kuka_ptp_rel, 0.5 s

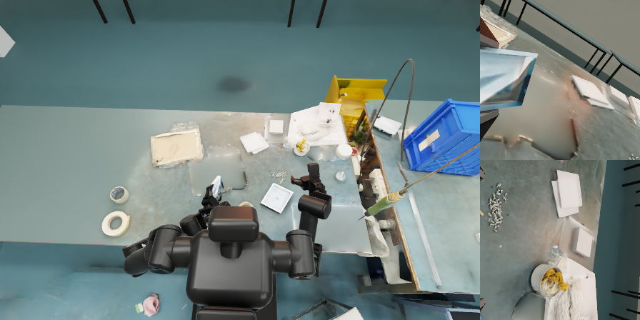R joints 0 -11 -15 -133 21 72 52, 460 -331 171, 78 21 -59, 26 -96 0, 107. L joints 5 43 -50 -135 -18 55 23, 379 126 96, 93 -13 -34, -35 -52 -78, 63. Camera -120 -34 1335, 49 2 -87, 4 -100 0

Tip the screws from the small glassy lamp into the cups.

L: PTP_REL {A1 8.24, A2 -6.76, A3 16.82, A4 3.80, A5 16.03, A6 -10.58, A7 1.56}
L: GRIP(21.9)
